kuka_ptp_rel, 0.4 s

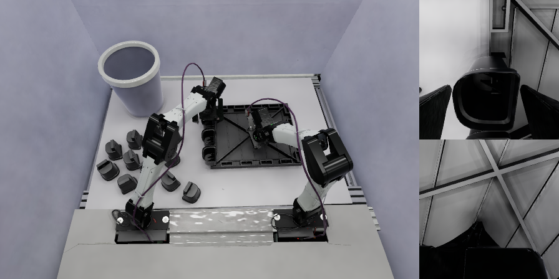R joints 23 100 54 -18 -1 0, 327 -166 20, 40 17 -90, 39 -92 0, 0. L joints -34 133 116 -53 -14 -32, 434 49 73, 40 2 -92, 3 -100 -1, 86. Camera -169 45 960, 49 0 -87, -2 -100 -1

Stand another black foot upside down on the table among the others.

L: PTP_REL {A1 0.04, A2 0.26, A3 0.07, A4 -0.02, A5 -0.03, A6 0.06}
L: GRIP(32.1)
